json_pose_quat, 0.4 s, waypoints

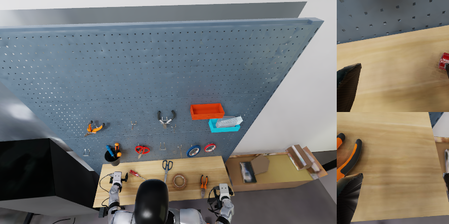R 190 -400 101, 77 -13 -62, 0 -98 21, 82. L 303 294 62, 86 4 -50, -5 -99 -15, 82. Camera -47 -51 1145, 66 -1 -75, -2 -100 -1
{"right": {"position": [0.190, -0.400, 0.101], "rotation": [0.097, 0.899, 0.048, 0.424], "gripper": 0.082}, "left": {"position": [0.303, 0.294, 0.062], "rotation": [0.055, -0.865, 0.060, -0.495], "gripper": 0.082}}

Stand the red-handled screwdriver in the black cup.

{"left": {"position": [0.305, 0.279, 0.061], "rotation": [0.051, -0.891, -0.030, -0.451], "gripper": 0.075}}
